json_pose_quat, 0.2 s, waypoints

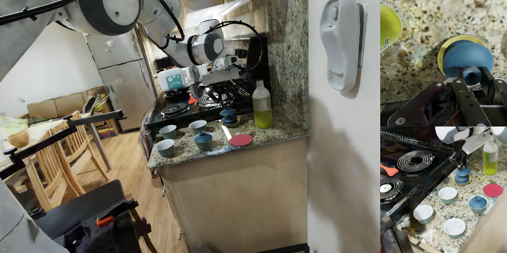R 717 305 97, 7 5 -100, -76 65 -2, 27. Camera 229 -386 393, 36 85 -38, 85 -47 -23
{"arm": {"position": [0.717, 0.305, 0.097], "rotation": [0.045, -0.416, 0.908, 0.009], "gripper": 0.027}}

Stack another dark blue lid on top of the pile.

{"arm": {"position": [0.726, 0.313, 0.089], "rotation": [0.051, -0.417, 0.907, 0.023], "gripper": 0.000}}
